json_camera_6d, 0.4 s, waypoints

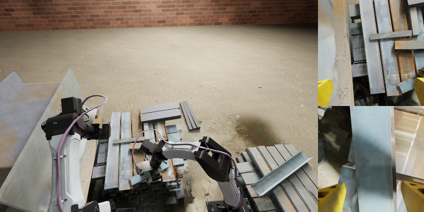R -48 372 813, -30 77 57, -42 -64 64, 66. L -283 119 643, -3 26 96, 100 -3 4, 94. Camera 858, -1 -70 -71
{"right": {"position": [-0.048, 0.372, 0.813], "rotation": [-0.859, 0.047, -0.510, -0.417, -0.642, 0.643], "gripper": 0.066}, "left": {"position": [-0.283, 0.119, 0.643], "rotation": [-0.043, -0.964, 0.262, 0.999, -0.034, 0.039], "gripper": 0.094}}

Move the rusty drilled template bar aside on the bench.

{"right": {"position": [-0.047, 0.374, 0.815], "rotation": [-0.861, 0.050, -0.506, -0.417, -0.638, 0.648], "gripper": 0.066}, "left": {"position": [-0.283, 0.119, 0.643], "rotation": [-0.044, -0.964, 0.262, 0.999, -0.035, 0.039], "gripper": 0.094}}
